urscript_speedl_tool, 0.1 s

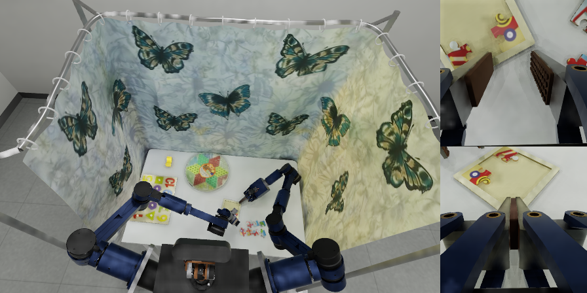R 152 1368 548, -69 64 -34, -44 0 90, 0. L 91 1358 443, 17 96 24, 76 2 -65, 38. Camera 1390, 1 82 57, 100 -2 0

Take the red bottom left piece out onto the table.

speedl(in_tool([0.000, 0.000, 0.000, 0.00, 0.00, 0.00]), a=5) # right
rq_move(255) # right
speedl(in_tool([0.015, -0.139, 0.009, 0.35, 0.07, -0.88]), a=5) # left
rq_move(124) # left
